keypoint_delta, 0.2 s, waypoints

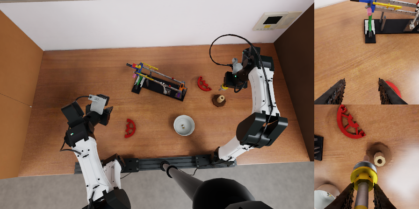R 358 757 351, -9 99 13, 99 10 -13, 21. L -229 727 229, 28 67 69, 93 -1 -38, 38. Camera 949, 0 95 31, 100 0 0

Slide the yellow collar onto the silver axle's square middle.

R519508497542508470500499475 L500500500505500498496500501
